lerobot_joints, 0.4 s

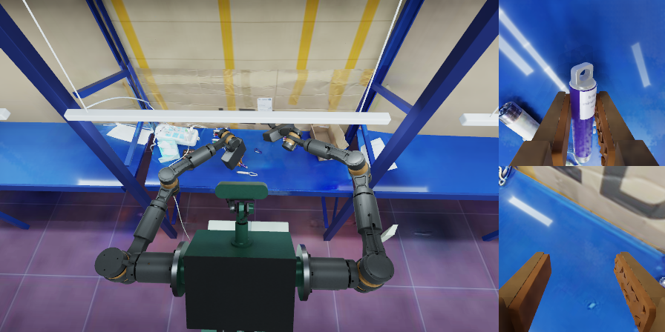R joints 42 86 151 52 83 -22 -151, 746 -104 110, 58 39 -71, 56 -83 0, 35. L joints -46 103 7 -35 -101 74 -107, 595 52 27, 7 -21 -97, 86 -48 17, 12. Camera -168 -45 1219, 53 3 -85, 3 -100 -2
{"right_j1.pos": 41.8, "right_j2.pos": 86.1, "right_j3.pos": 150.7, "right_j4.pos": 52.2, "right_j5.pos": 83.2, "right_j6.pos": -21.8, "right_j7.pos": -150.6, "right_grip.pos": 49, "left_j1.pos": -46.1, "left_j2.pos": 103.3, "left_j3.pos": 6.9, "left_j4.pos": -34.7, "left_j5.pos": -100.9, "left_j6.pos": 74.5, "left_j7.pos": -106.7, "left_grip.pos": 17}

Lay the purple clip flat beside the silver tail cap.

{"right_j1.pos": 41.8, "right_j2.pos": 86.1, "right_j3.pos": 150.7, "right_j4.pos": 52.2, "right_j5.pos": 83.2, "right_j6.pos": -21.8, "right_j7.pos": -150.6, "right_grip.pos": 48, "left_j1.pos": -45.8, "left_j2.pos": 103.3, "left_j3.pos": 6.5, "left_j4.pos": -34.3, "left_j5.pos": -100.7, "left_j6.pos": 75.1, "left_j7.pos": -107.3, "left_grip.pos": 0}
